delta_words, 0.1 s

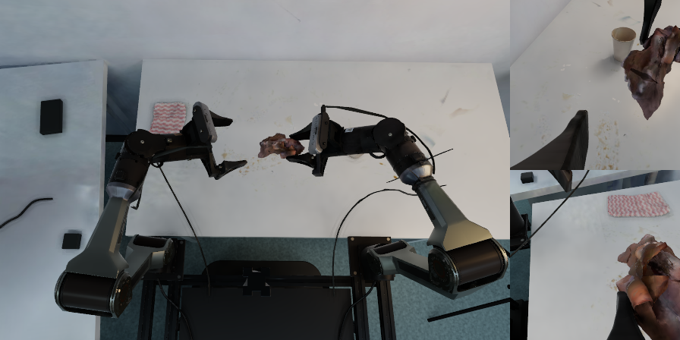R 98 716 277, -80 58 12, 17 2 99, 49. L -42 684 277, 83 49 27, 31 -1 -95, 99. Camera 964, 1 96 30, 100 -1 0

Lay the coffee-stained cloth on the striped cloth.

R left 9 up 7 near 10 tipaway 1 ccw 3 tipleft 2 close 4 L right 6 up 11 near 6 cw 1 tipright 1 open 1
